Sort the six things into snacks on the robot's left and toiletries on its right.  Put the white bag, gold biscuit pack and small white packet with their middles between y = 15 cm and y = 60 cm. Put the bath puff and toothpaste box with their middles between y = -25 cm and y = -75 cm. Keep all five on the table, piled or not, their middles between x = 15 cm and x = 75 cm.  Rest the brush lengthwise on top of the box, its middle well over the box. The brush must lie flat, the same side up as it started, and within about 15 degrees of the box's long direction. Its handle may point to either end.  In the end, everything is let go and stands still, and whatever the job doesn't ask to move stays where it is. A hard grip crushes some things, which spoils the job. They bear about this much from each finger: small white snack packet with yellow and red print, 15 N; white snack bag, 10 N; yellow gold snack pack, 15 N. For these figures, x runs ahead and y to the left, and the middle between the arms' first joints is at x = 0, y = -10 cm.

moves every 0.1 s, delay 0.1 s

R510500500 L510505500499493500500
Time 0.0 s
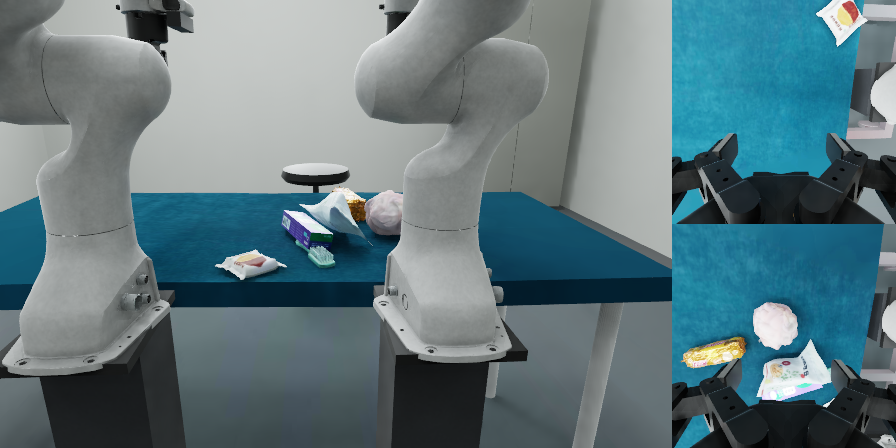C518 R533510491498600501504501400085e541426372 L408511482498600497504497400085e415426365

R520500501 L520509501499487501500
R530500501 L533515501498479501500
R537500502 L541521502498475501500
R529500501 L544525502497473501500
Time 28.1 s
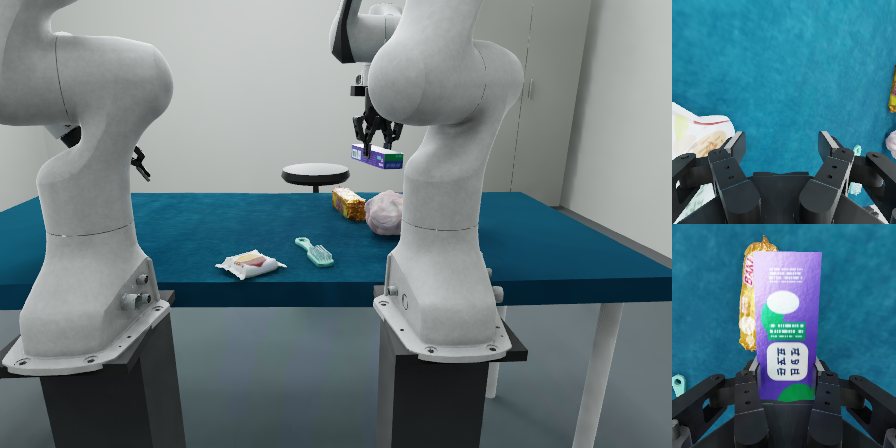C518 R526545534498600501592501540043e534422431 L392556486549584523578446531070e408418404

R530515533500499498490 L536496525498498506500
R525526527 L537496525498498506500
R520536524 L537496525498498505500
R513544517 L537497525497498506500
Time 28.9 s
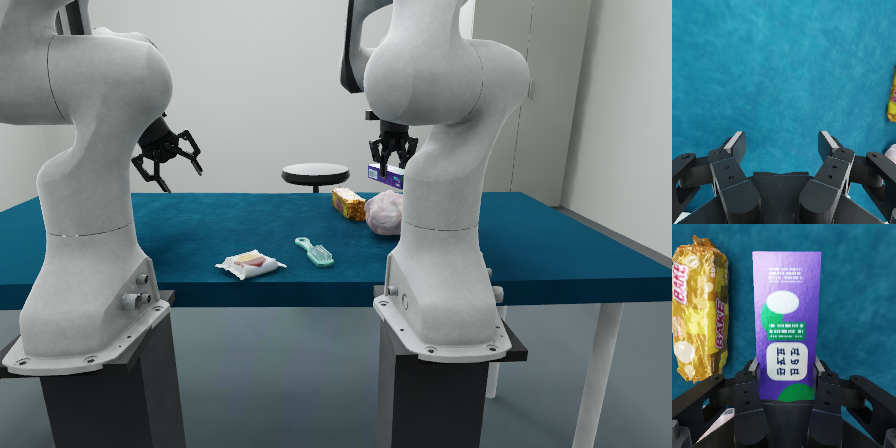C518 R537561545502600500592498539043e524431449 L415555500540590518584456531070e413418408

R500542505501498502490 L539501522497499507500
R500534505501498503490 L538501521496499507500
R500528505501499503490 L538501520496499508500
R500521505501499503490 L539501520497499507500
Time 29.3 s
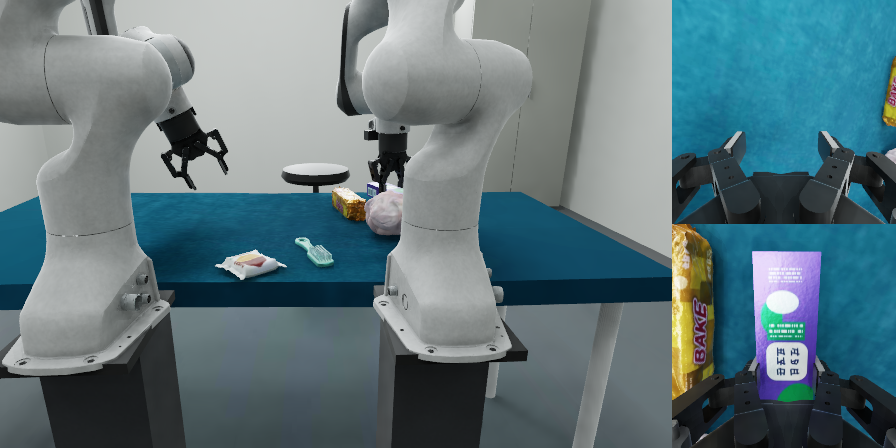C518 R537573545503600500592498540043e521436456 L428555506536592515586461532070e415419412

R500517505501499503490 L539501520497499507500
R499511505501499503490 L540501520498499507500
R499506504501499503490 L540501520498499507500
R499503504501499503519 L540501521498499507500
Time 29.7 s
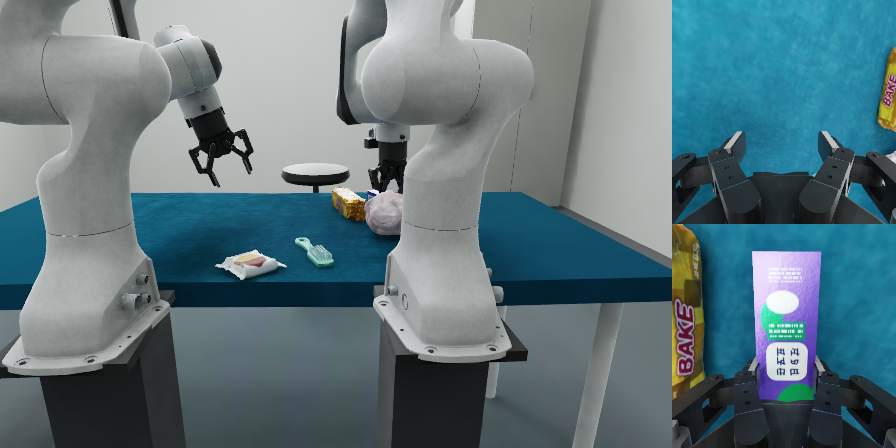C518 R538578545503600499592498540043e521439459 L441555510531594512589467531070e417420417

R499502503501499503519 L541502522498499507500
R499502503501499503519 L541502523498499507500
R499502502501499503513 L541503524498499507500
R499493501 L541504524498499506500
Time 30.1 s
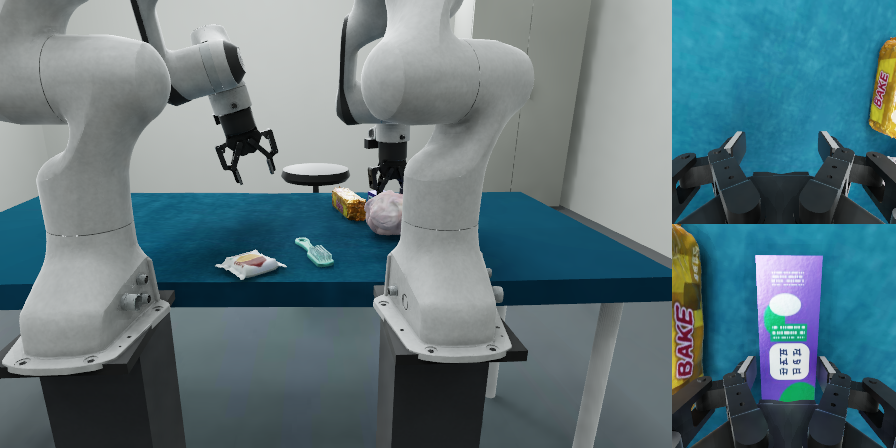C518 R537578546502600500592498540060e521439459 L453555515525596509592474530070e419422423

R500483500 L541504524498499506500
R499471499 L541504524498499506500
R498460497 L541504524497499506500
R502451494 L540504525497498507500
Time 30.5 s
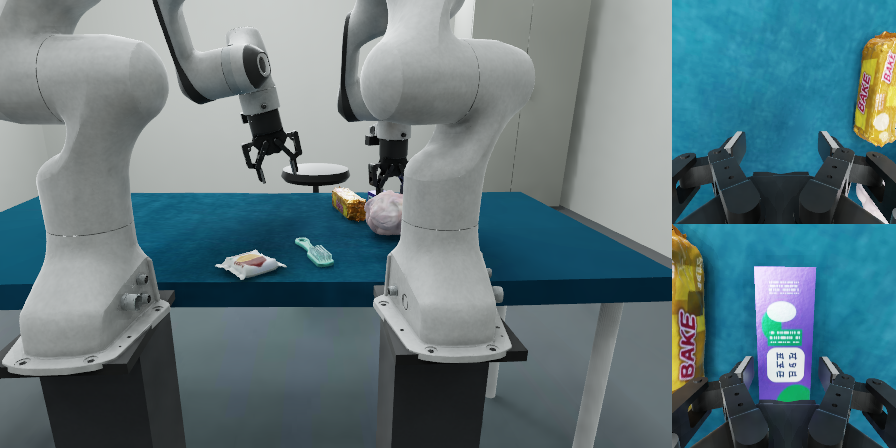C518 R537575548501600502591499541062e522438458 L466556520520598508593479529070e422425430

R506447491 L538504526497498507500
R516451490 L537505527497498507500
R524458489 L537505528497499507500
R532467489498502499500 L536506529498499507500
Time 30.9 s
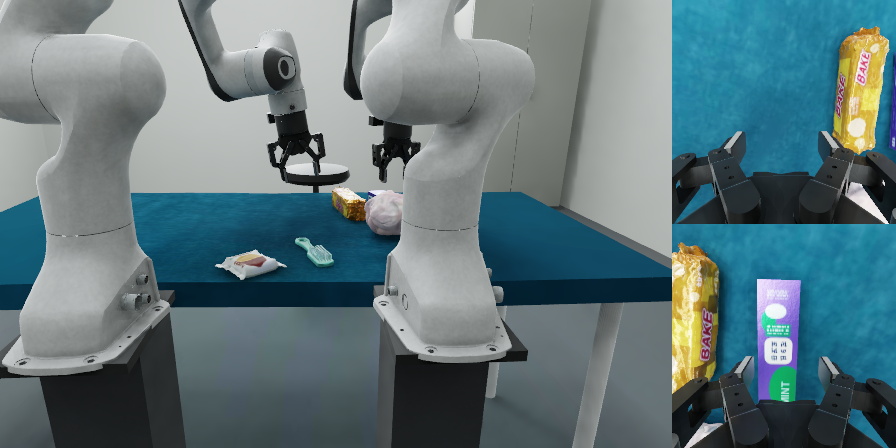C518 R540562549499600503591500542062e526433453 L479558526515599505594484529070e426429438

R537474489497502499500 L536506531498499508500
R541477490497501499500 L536507531498498508500
R542478491497500499500 L535506532498498508500
R530483492 L524504527499498506500
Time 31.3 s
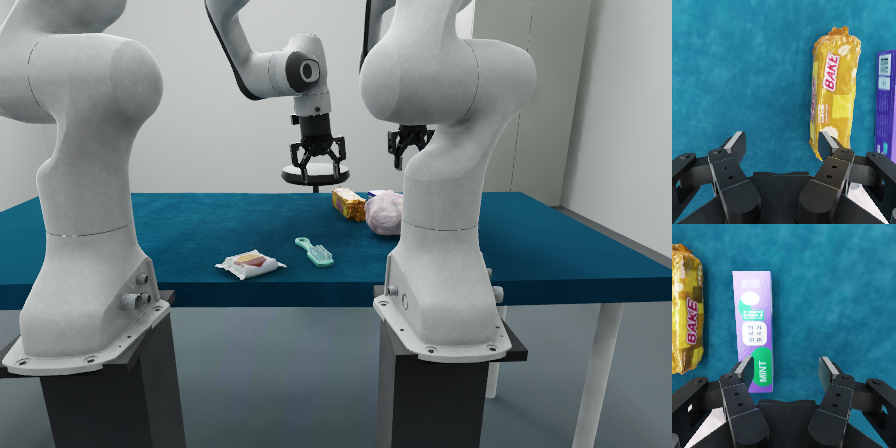C518 R551555549499600503592499540062e530430449 L492560531510599502596490527070e432435446

R525485492497499499500 L520504526500498506500
R519487492497499499500 L516503525500498506500
R518487492497498499500 L514502524500498506500
R515489492497499499500 L512500521501498506500
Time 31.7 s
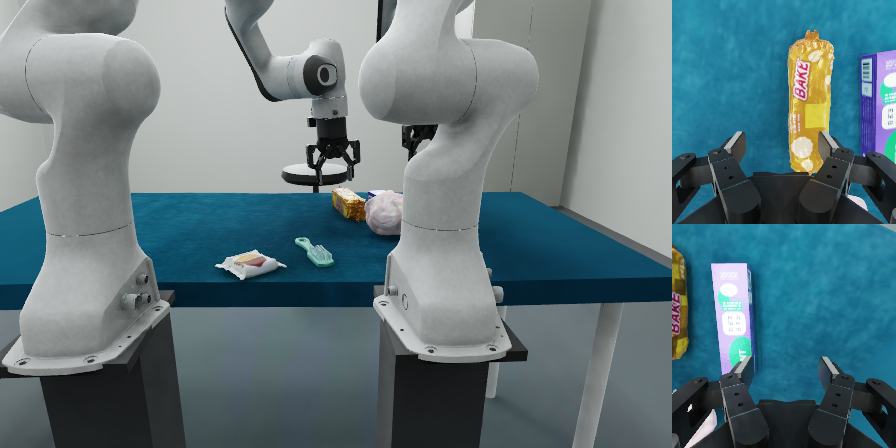C518 R559552549499600503592499540062e533429449 L500562536508600500596493527070e437441451

R511491491 L510499519501497506500
R506493491 L507498518501497505500
R502494490 L505497517501497505500
R501495490497499499500 L503497516501497505500
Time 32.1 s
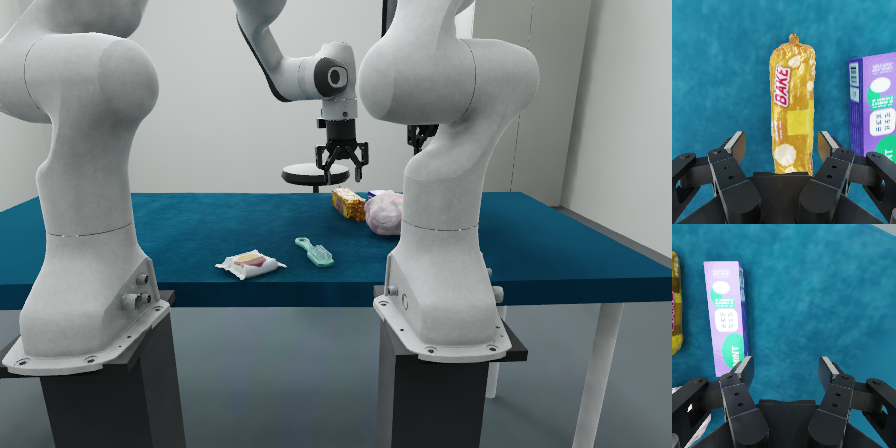C518 R562550550499600503592499540062e534429449 L505563539505600499596495526070e440445454

R501495490 L502497515501497505500
R501495490 L502497515501498505500
R501495492 L503497515501498505500
R500496494 L501496514502497504500
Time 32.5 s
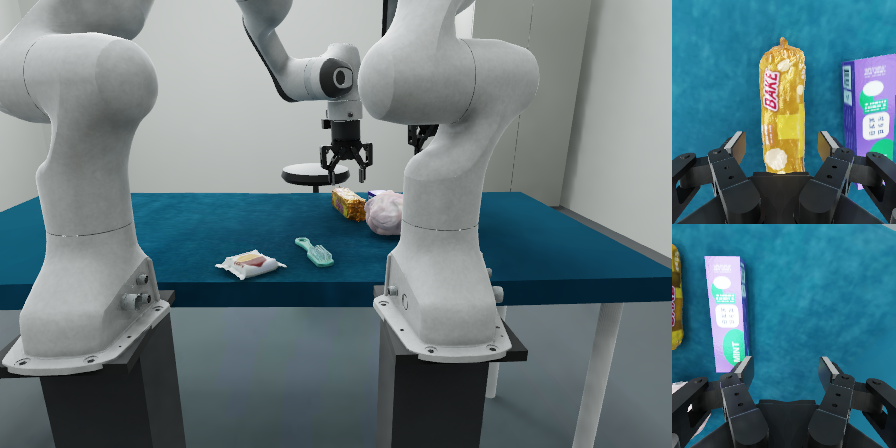C518 R562550549500600501591500541062e534429448 L507564541504600498597497526070e442448456

R499498496 L498496512502497504500
R499500497 L495495511502497504500
R498502498 L493494510502497504500
R498503498 L493494509502497504500
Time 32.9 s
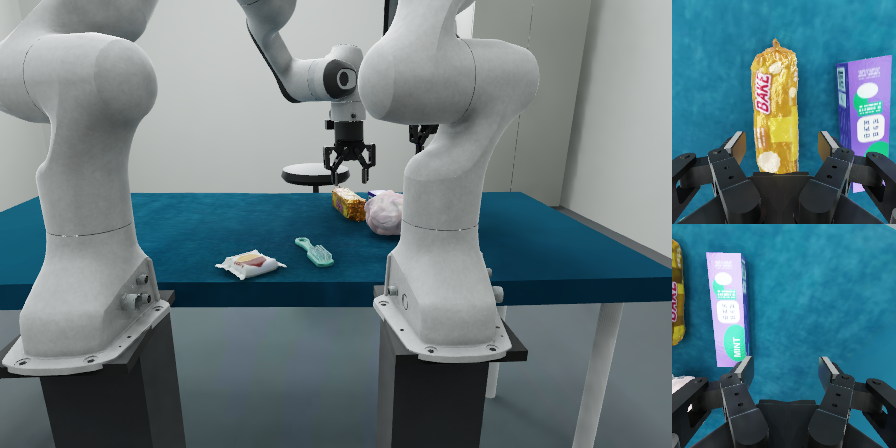C518 R563548548500600500591500541062e534428447 L509565542504600498597497526070e443449457

R498502499 L493493509502497504500
L495494507501498503500
L497496504
L498499502
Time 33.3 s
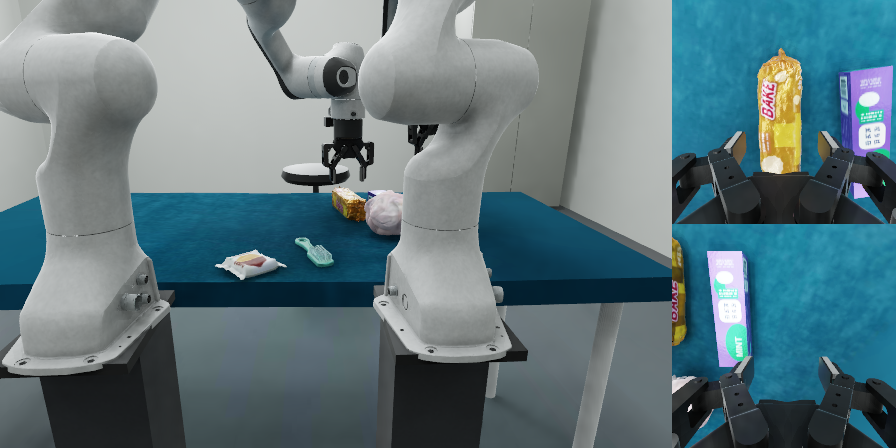C518 R562549547500600499591500540062e534428447 L507563544501600499596499528070e443449457

hold
hold
hold
hold
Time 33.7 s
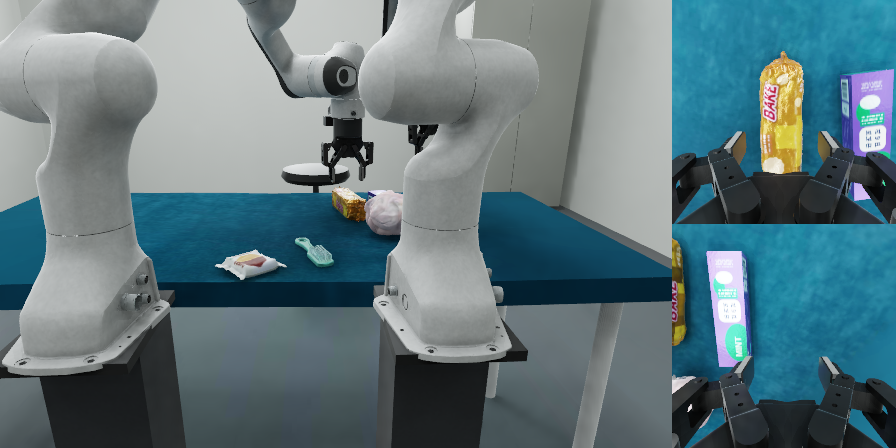C518 R562549547500600500592500540062e534428447 L507563544500600499596500528070e443450457

hold
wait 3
L500510499
L500521498
L500531498
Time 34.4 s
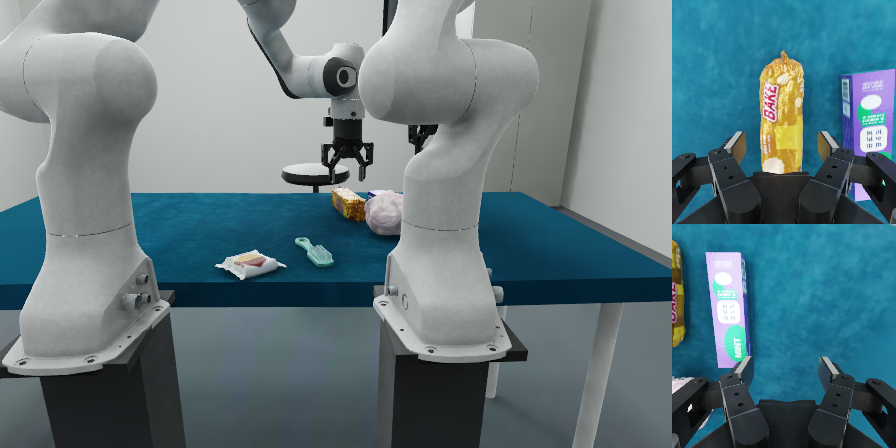C518 R562549547500600500592500540062e534428447 L507564544500600499596500528070e443450457

L500538499
L500535500
L501529501
L501522502
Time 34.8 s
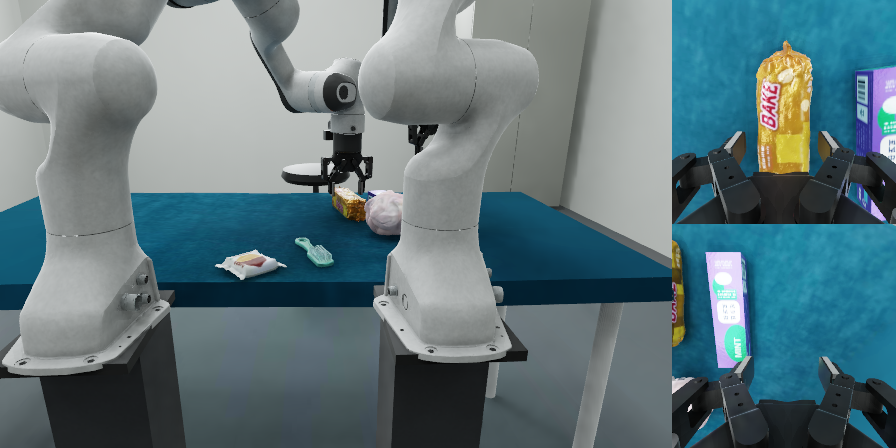C518 R562549547500600500592500540062e534428447 L506574543499600498596501528070e444454460

L502518502503500499500
L502511503503500499500
L502507503
L501503502502499499480
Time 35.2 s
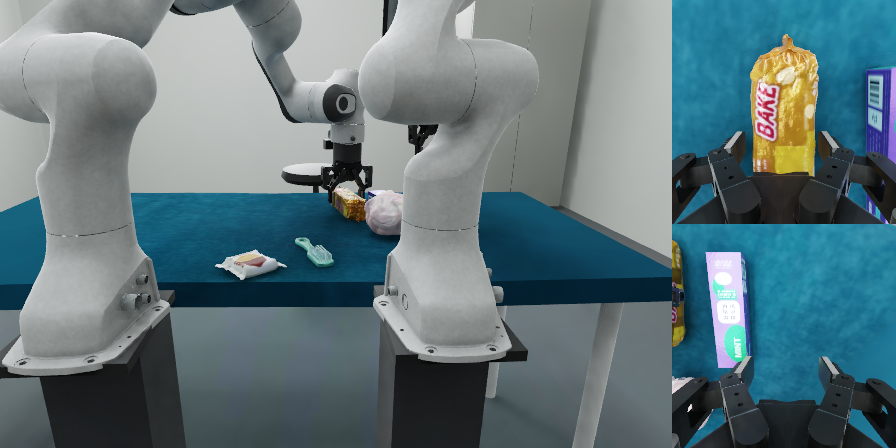C518 R562549547500600500592500540062e534428447 L506579543499600498596501527070e445456461

L501501503502499499480
L501501503502499499484
L501501503502500499494
L501501502
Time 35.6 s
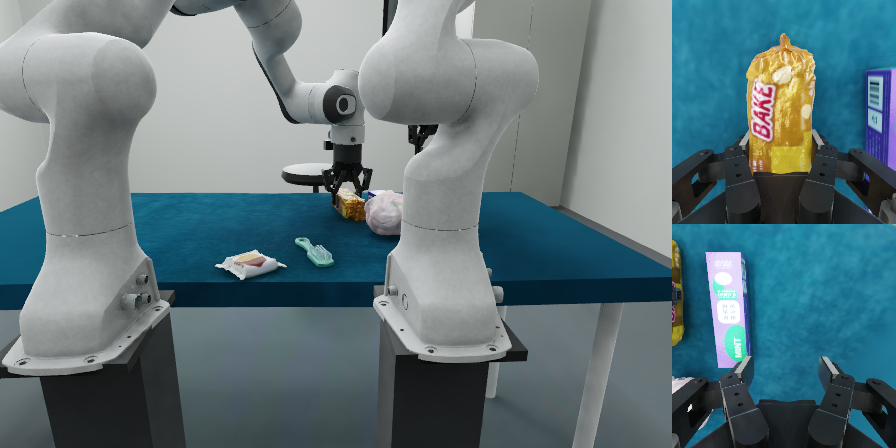C518 R562549547500600500592500540062e534428447 L506579543500600499596501528050e446457461

hold
hold
L499501498
L499501498
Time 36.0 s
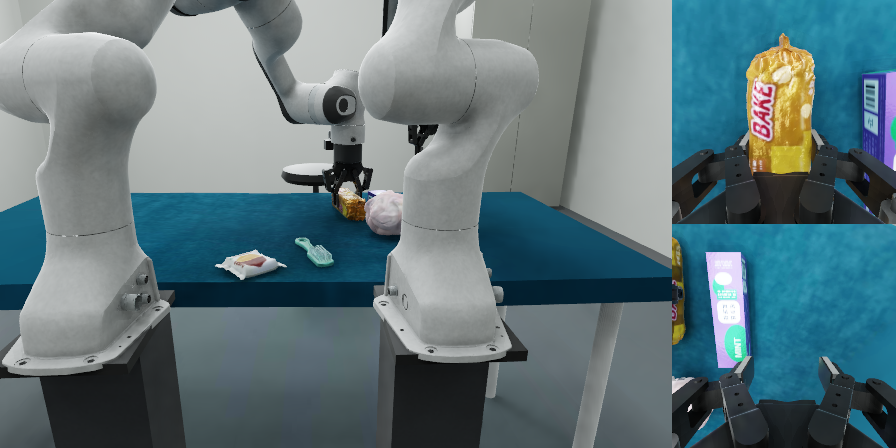C518 R562549547500600500592500540062e534428447 L507579544500600500596500528050e446457461

L499501498
L498501498
L498494498
L498486498
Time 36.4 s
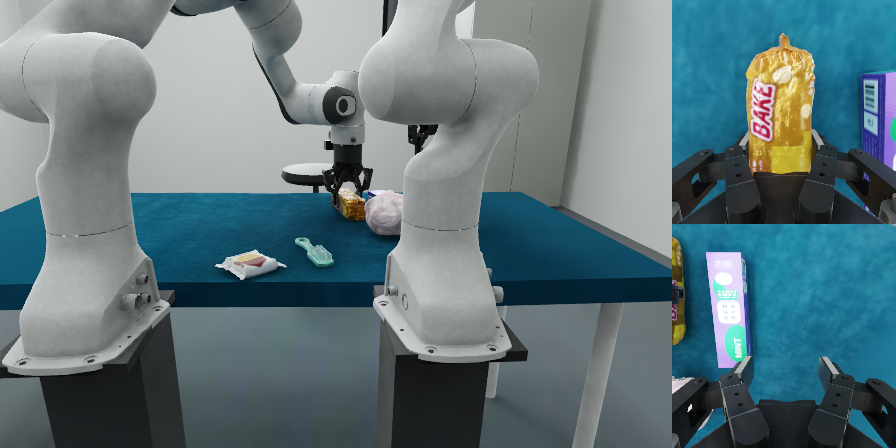C518 R562549547500600500591500540062e534428447 L507579544500600500596500528050e446456461

L498475498
L498464498
L498454497
L497449495
L496459493
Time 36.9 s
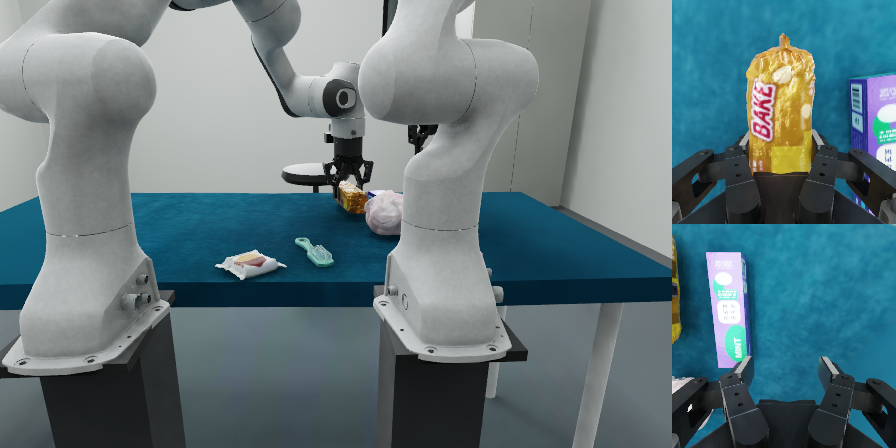C518 R562549547500600500591500540062e534428447 L507573545501600502596499528050e445454460

L497472491
L497484490497500500500
L497491489496500500500
L498493490496500500500
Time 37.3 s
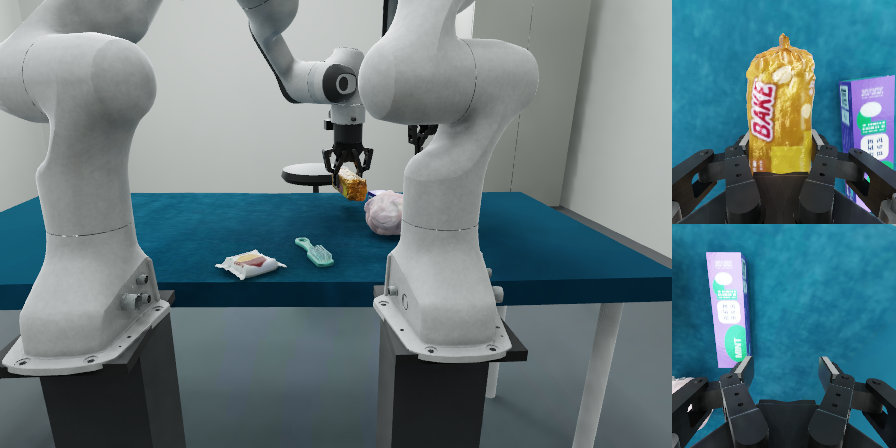C518 R562549547500600500591500540062e534428447 L507566546500600503596499527050e444451457

L499491492496499500500
L500490493497500499500
L500491495
L500494497
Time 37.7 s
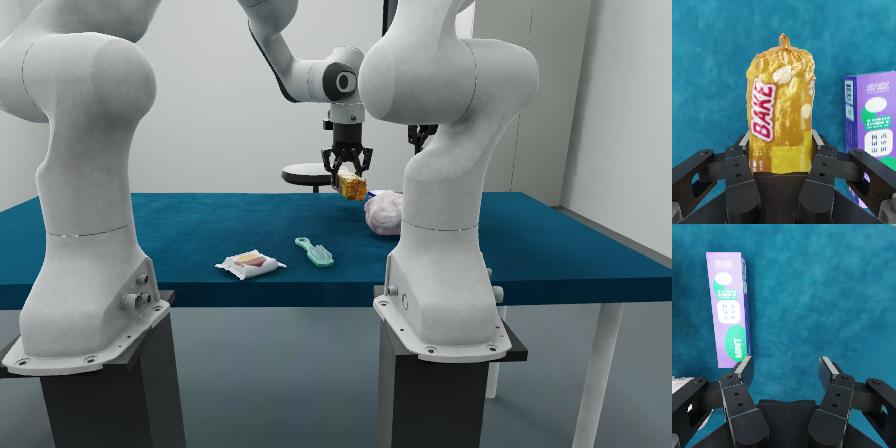C518 R562549547500600500591500540062e534428447 L506565544500600501596500529050e444450457

L500498498
hold
L499503501
L499503501
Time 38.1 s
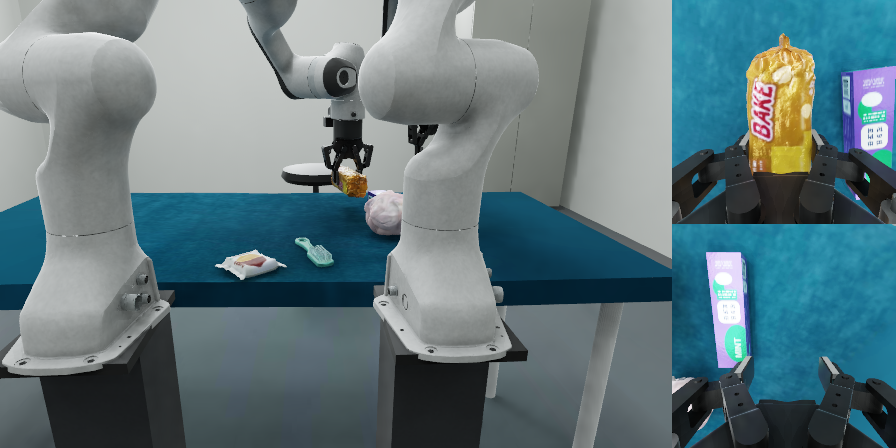C518 R562549547500600500591500540062e534428447 L507564543500600500596500528050e443449456

L500502502
L501501502
L501501502
L502501502
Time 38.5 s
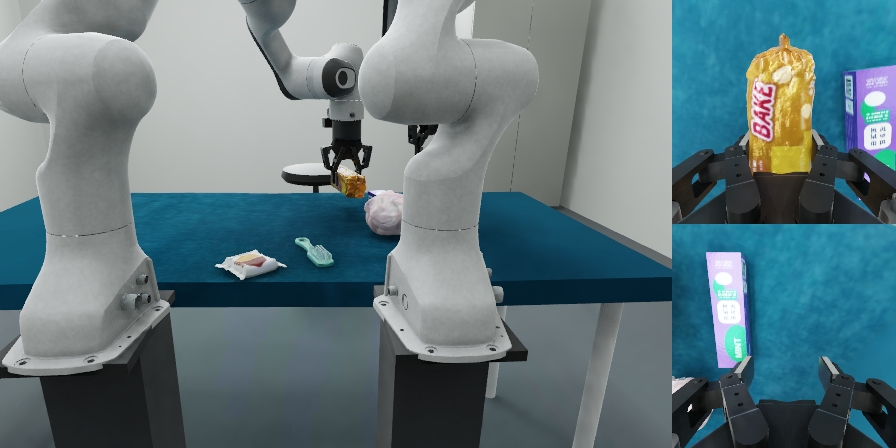C518 R562549547500600500591500540062e534428447 L506564543500600500596500527050e443449456

L502501502
L502501502
L501501502
L501501502
L501501502
L501501502
L501501502
L501501502
L490501503
L479502504
R492501491 L465502504
R484501483499500500500 L455502503
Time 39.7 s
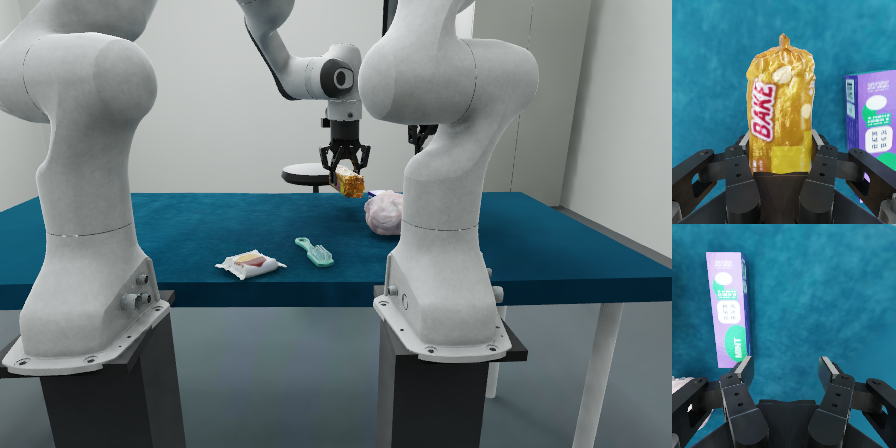C518 R562549547500600500591500540062e534428447 L504564544501600500596499528050e442449457

R475501473498500499500 L449499500
R468500466 L447496497
R463499463498502499500 L448494495
R461499461498502499500 L448493494
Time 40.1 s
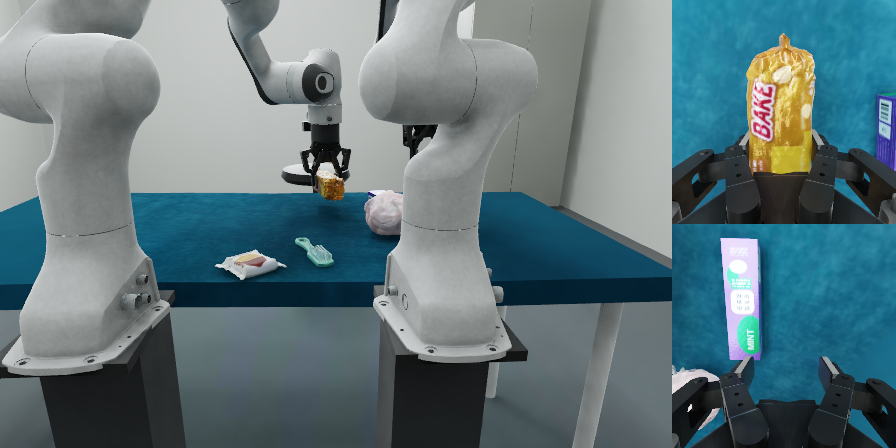C518 R557550541501600498591500542062e535426443 L491567547502600499596499528050e437447457

R462499461498502499500 L449493493
R464499461498503499500 L449494493
R465500461498503499500 L449494494
R466500461498503499500 L449494494
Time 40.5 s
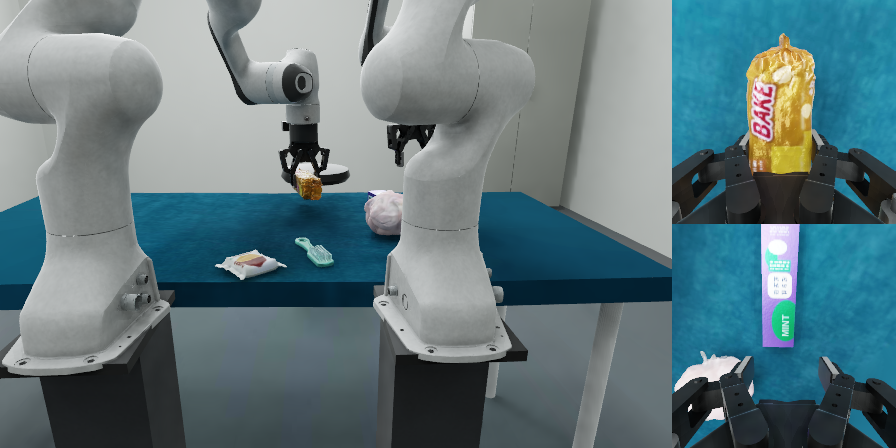C518 R546550530503600495590500543062e536423435 L476567548501600500596499528050e432443456

R466500461498503499500 L449494494
R466500462498503499500 L449494494
R466499462498504499500 L450495494
R466499462498504499500 L451495494
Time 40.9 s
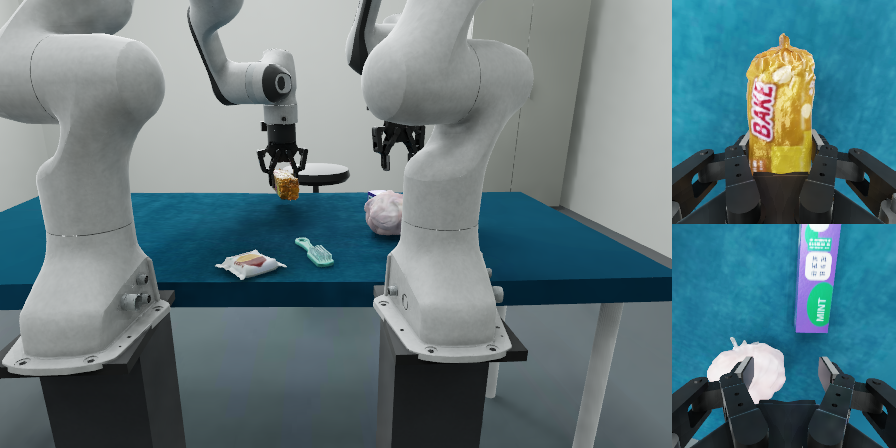C518 R537551520504600492590500543062e538420427 L462567549501600500596499528050e427441455

R466499461497504498500 L451495495
R467500461497503498500 L452495495
R467500460496503498500 L452494495
R468501460496503498500 L452494495
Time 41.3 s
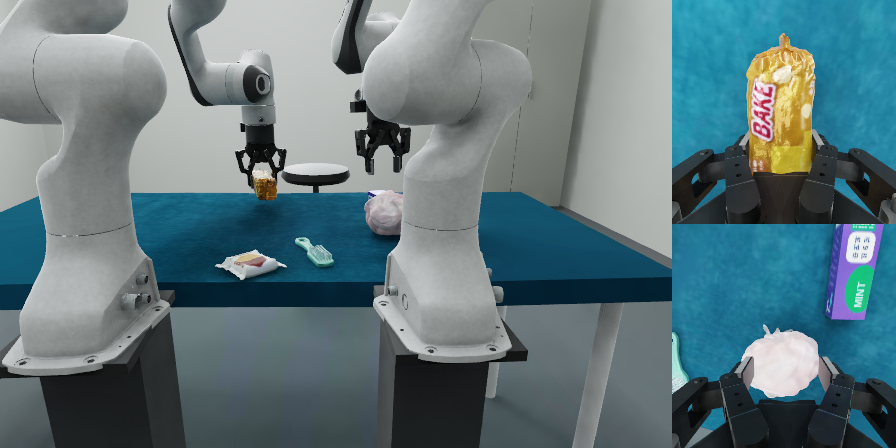C518 R526551509505599491591499542062e540419420 L447567549501600500596499528050e422439454

R468502460496504498500 L452495495
R469503461496504498500 L452495495
R469504461496503498500 L452495495
R469505461496503498500 L453495496
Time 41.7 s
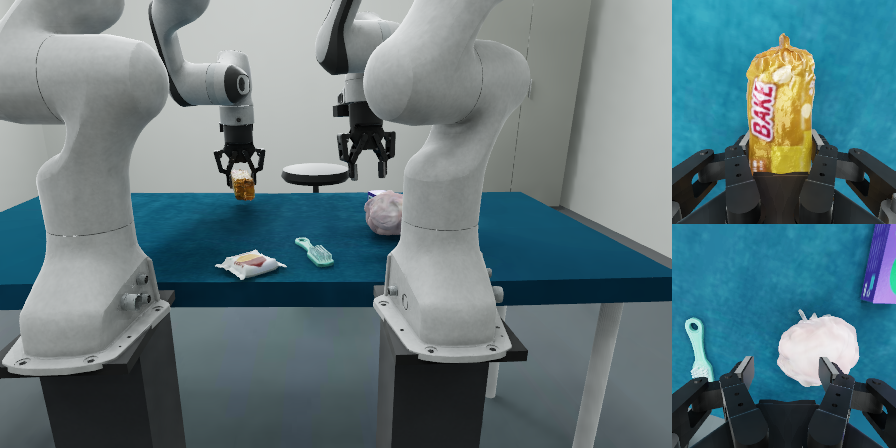C518 R517553499506599488591500542062e541419416 L433567550501600500596499528050e418439454

R469507461495503498500 L453495496
R469509461495504498500 L454495496
R468511462495504499500 L454495496
R467512462495505499500 L454495496
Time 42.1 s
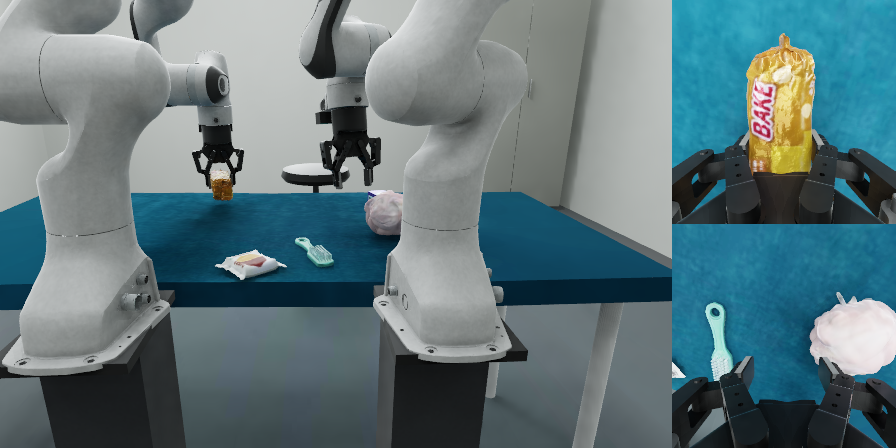C518 R508555488508599486590499543062e541418413 L418568551501600500596499528050e413438454

R466514463496505500500 L454496497500499500500
R466516464496505500500 L455496498
R466518465496505500500 L455496499
R466520466496505499500 L455497500
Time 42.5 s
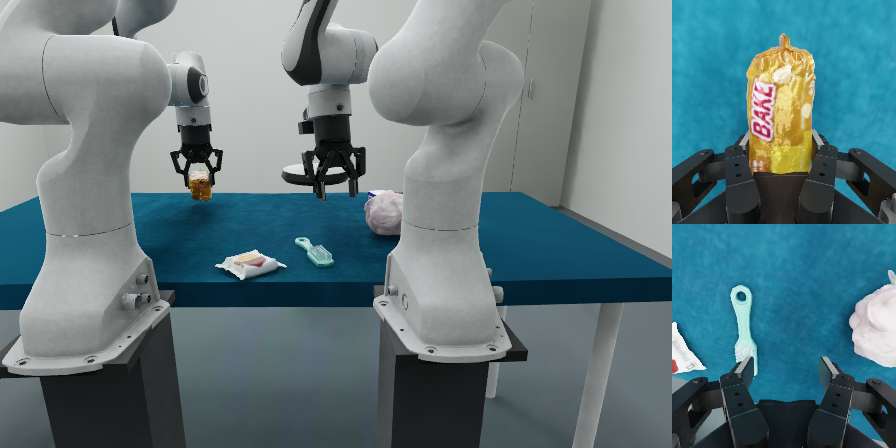C518 R500559477509598482590499543062e539418413 L404568551501600500596499529050e409438454

R468522469496505499500 L455499502
R469524471497504499500 L456501503
R477520481497504499500 L470512503
R486514489498504499500 L483523503
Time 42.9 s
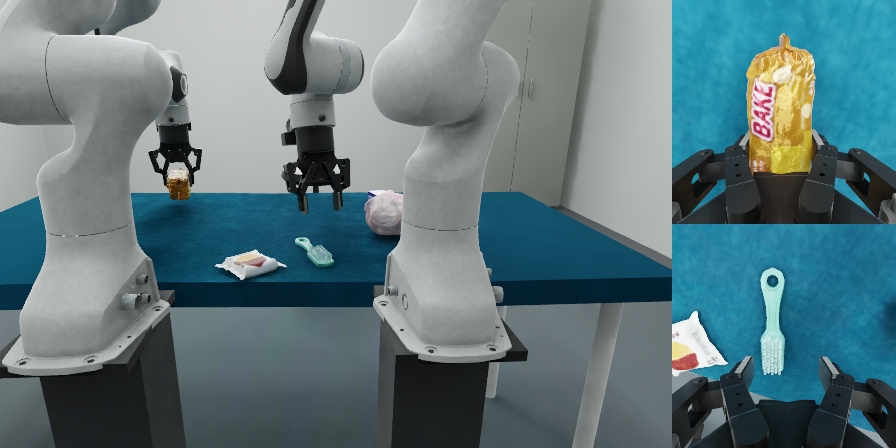C518 R492564468510598480590500543062e536418414 L390567550501600500596499529050e405439454

R492509496498505499500 L495529503
R494506499498505499500 L501530504
R494504500498505500500 L502525504
R494504500498505500500 L502519505
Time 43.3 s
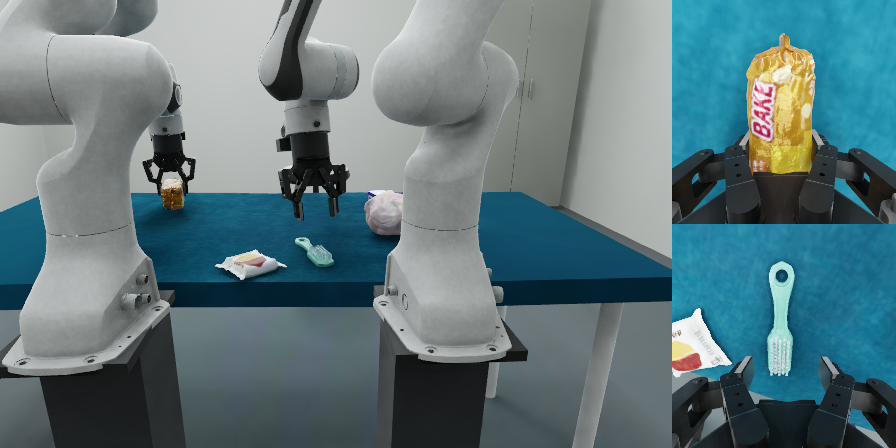C518 R490565466510597480591499542062e534419415 L387575550501600500596499529050e403442457

R495504500499504500500 L502511505
R496503501 L502505505
R497502502 L502501505501501501520
R498500502 L502500504501501501520
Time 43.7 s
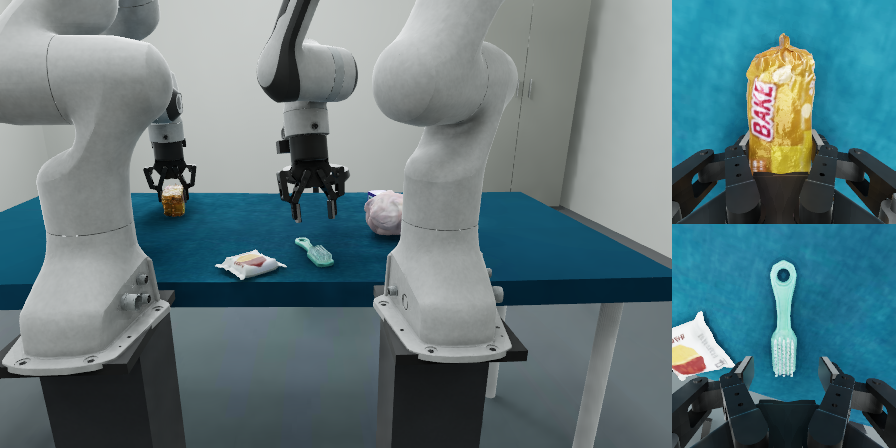C518 R489566465509597479592500539062e533419416 L387578550501600500596499529052e403444459

R499500502 L502500503500501501516
L500501501500500501507
L498502499
L497502499
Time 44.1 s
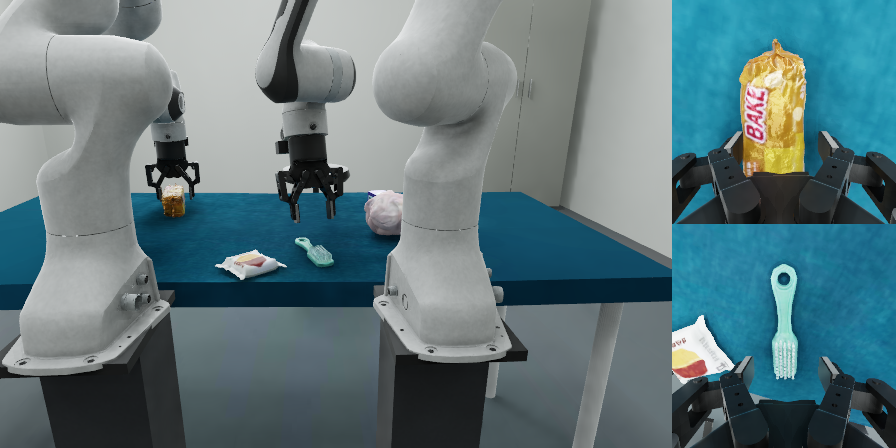C518 R489567466509597478592500538062e532419417 L388578551501600500596499528070e404444459

L498501499
hold
hold
hold
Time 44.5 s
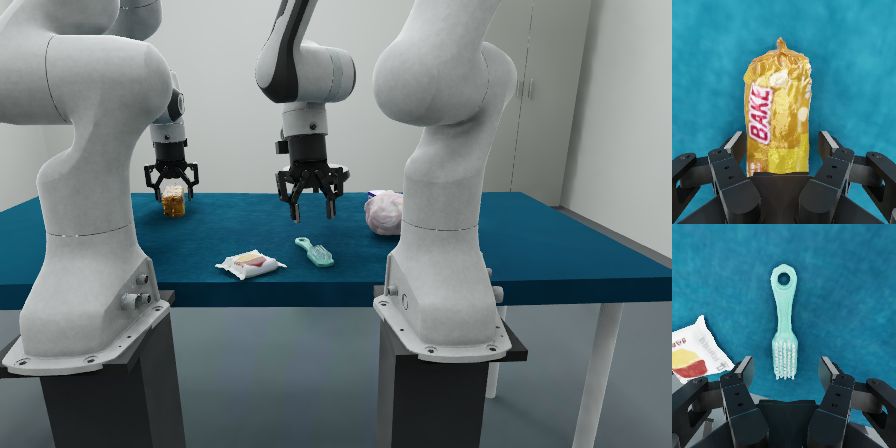C518 R489567466509597478592500539062e532419417 L387578551500600500596500528070e404444459

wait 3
L500492500
L500485500
L500476499
L500468497
L501463494
L501463492
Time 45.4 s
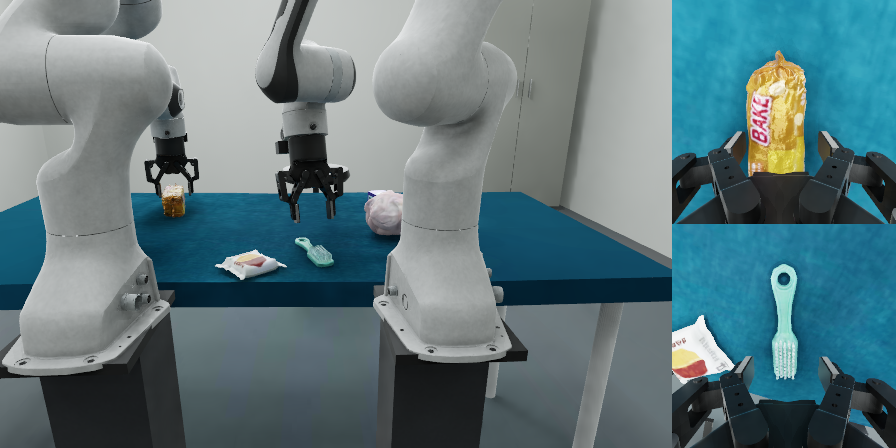C518 R489567466509597478592500539062e532419417 L387574553500600502596499528070e404443458

L501467491
L502475490
L502480489
L502483489497500499500
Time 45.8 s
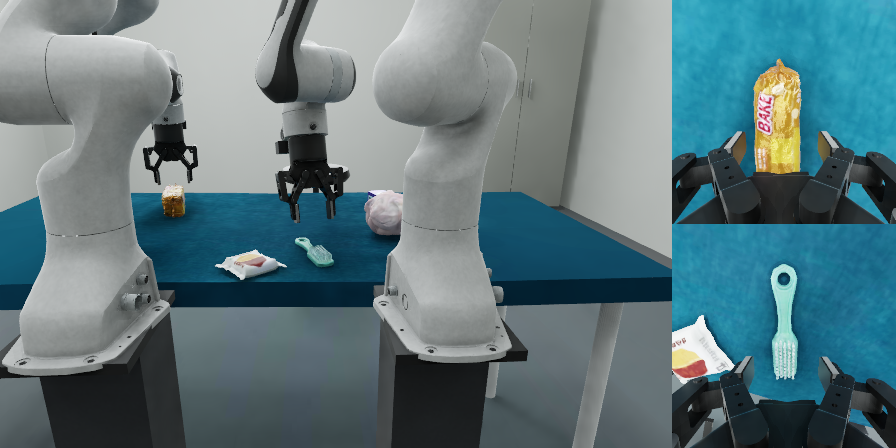C518 R489567466509597478592500539062e532419417 L387566554500600503596499528070e405440455

L501484489497500499500
L501484489
L501483490
L501483490
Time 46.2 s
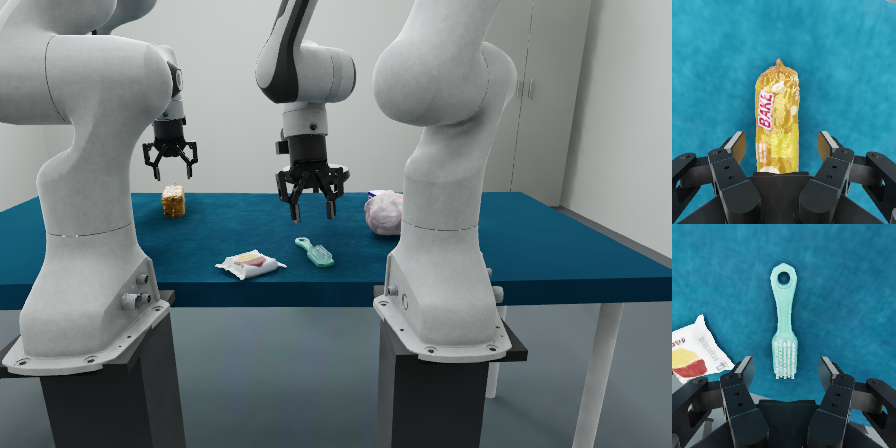C518 R489567466509597478592500539062e532419417 L387564553500600502596499529070e405438453

L501485490
L501488490
L501491490
L501493490
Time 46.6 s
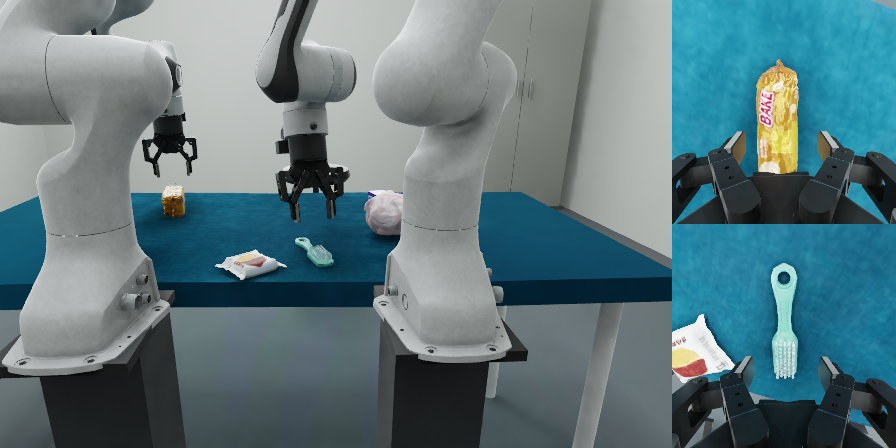C518 R489567466509597479592500539062e533419417 L387561553500600502596499529070e405437452

L501493490
L500493492
L500495494
L500497495
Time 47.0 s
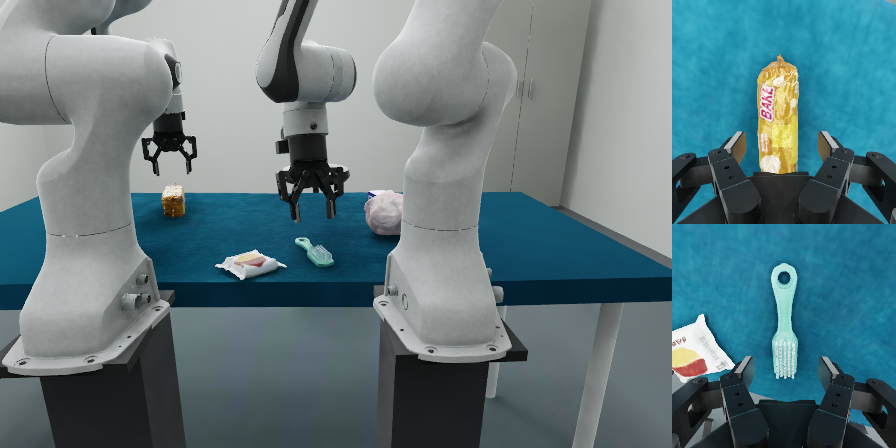C518 R489567466509597479592500539062e533419417 L388560552501600500596499529070e405437451

L500500496
L500502497
L500502498
hold
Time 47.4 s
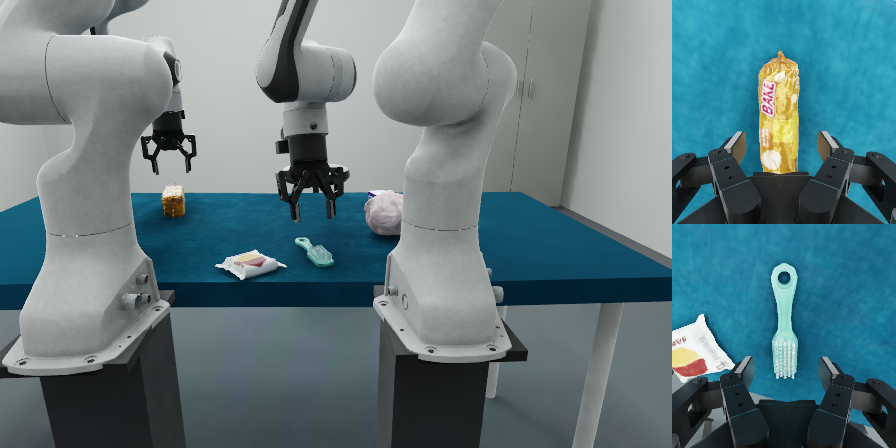C518 R489567466509597479592500539062e533419417 L388559551501600500596499529070e406436450

hold
L499500502
L499500502
L499500502
L499500502
L500500502
L500500502
L500500502
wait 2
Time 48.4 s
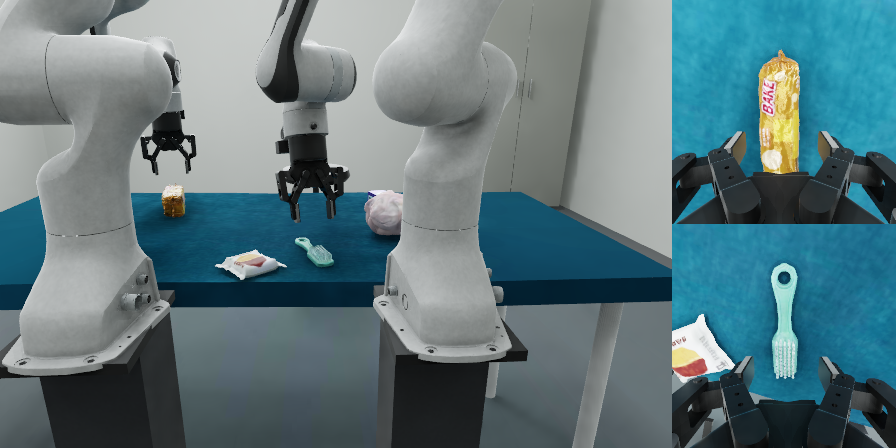C518 R489567466509597479592500539062e533419417 L388559551501600500596499528070e406436450

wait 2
R501510498
R502520495499499499500
R502529494
R501536493
R500534495
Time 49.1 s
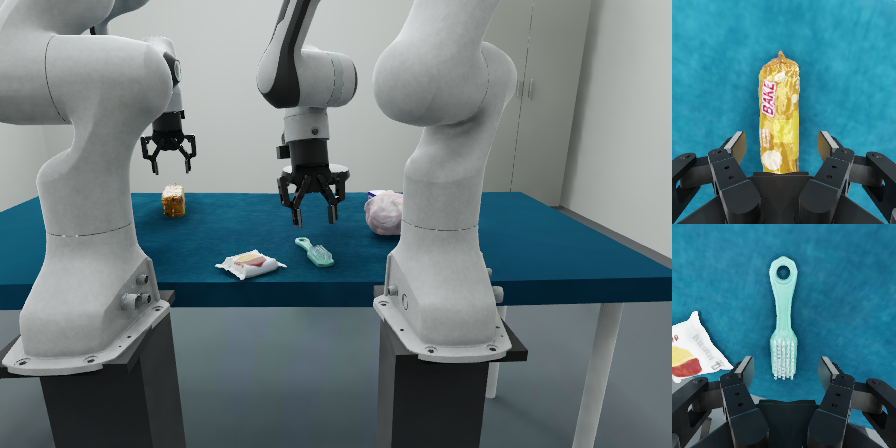C518 R490570464510597478592500540062e531419419 L388559551501600500596499528070e406436450

R500530496
R499526498
R498523499
R497517500
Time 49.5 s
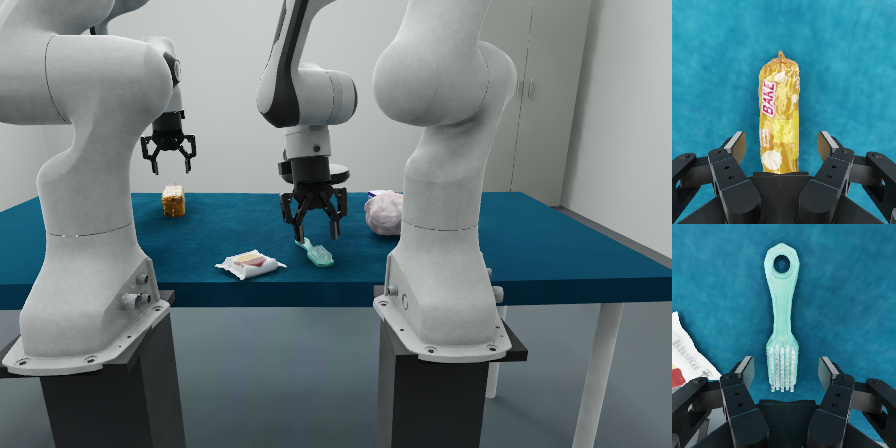C518 R491577462511597477592499540062e525421424 L388559551501600500596499528070e406436450

R497513500
R497508501501500501460
R496506502501500501460
R496505502501500501460
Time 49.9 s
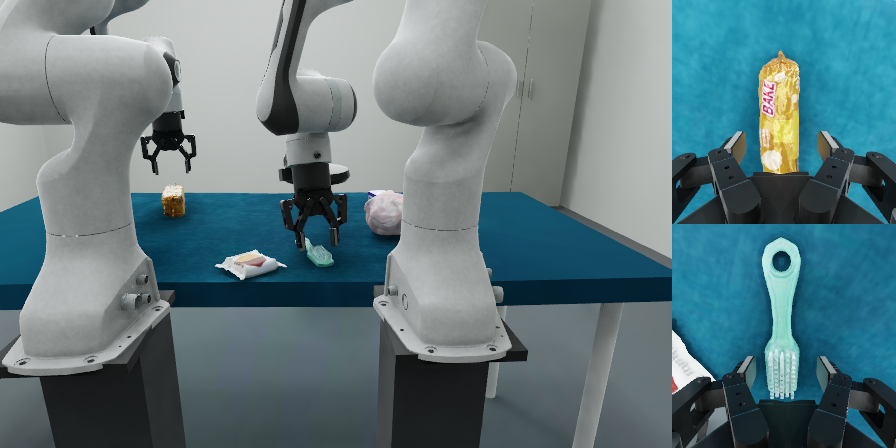C518 R491580462511597477592499540054e522422426 L388559551501600500596499528070e406436450

R497505502501500501460
R497505501501500500460
R499504501500500500469
R499504501500500500470
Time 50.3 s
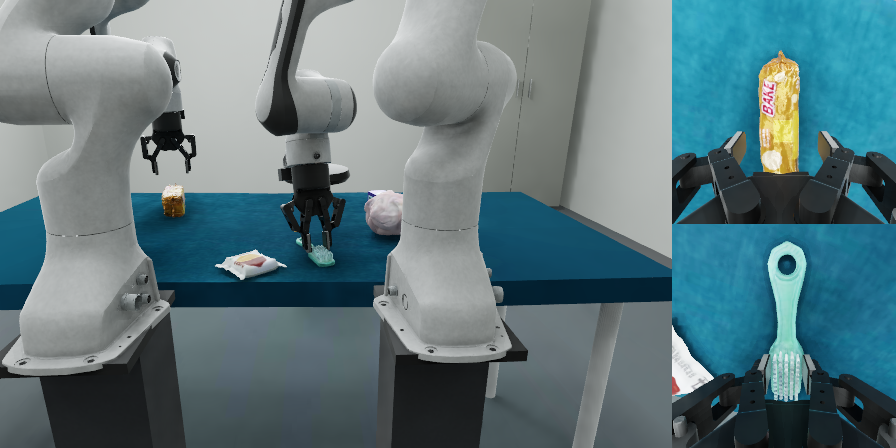C518 R490580462510597478592500540030e522422426 L388559551501600500596499528070e406436450

R499504501500500500470
R499504501
R499504501
R499504501
R499504501
R499497501
R499489501
R499478501
R499467501
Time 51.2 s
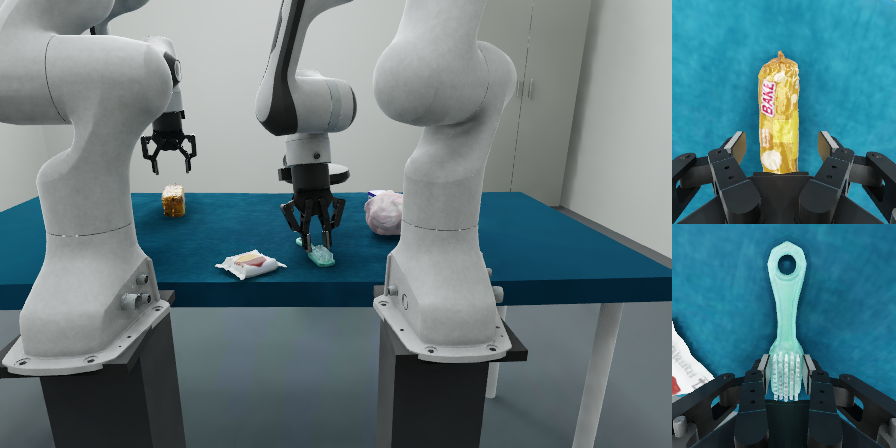C518 R490580462510597478592500540030e523422425 L388559551501600500596499528070e406436450

R500457501
R501451502
R503460502
R506472503502502498490
